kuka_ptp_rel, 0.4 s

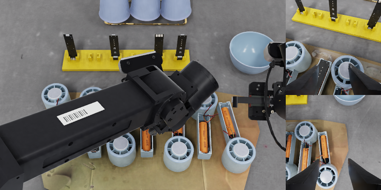R joints 19 75 67 -49 7 18, 330 -220 178, 53 5 -85, -1 -100 -6, 39. L joints -49 123 103 -50 -45 -60, 402 13 107, 68 28 -67, 33 -94 -6, 38. Camera 2 -1 700, 55 1 -83, 1 -100 0

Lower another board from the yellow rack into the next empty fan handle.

R: PTP_REL {A1 -0.21, A2 -0.15, A3 0.00, A4 -0.07, A5 -0.28, A6 -0.58}
R: GRIP(39.0)
L: PTP_REL {A1 3.39, A2 6.44, A3 9.31, A4 3.22, A5 4.18, A6 8.71}
L: GRIP(39.0)
